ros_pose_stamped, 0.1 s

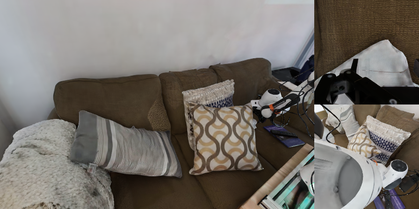R 484 -537 70, 17 -27 -95, -98 9 -20, 86. Camera 77 734 871, 69 -45 -57, -52 -85 5
pose: {position: {x: 0.4836, y: -0.5369, z: 0.0701}, orientation: {x: 0.658, y: -0.736, z: 0.158, w: 0.026}}
gripper: {position: 0.0858}

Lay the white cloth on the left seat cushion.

pose: {position: {x: 0.4912, y: -0.5489, z: 0.0379}, orientation: {x: 0.655, y: -0.738, z: 0.162, w: 0.025}}
gripper: {position: 0.0860}
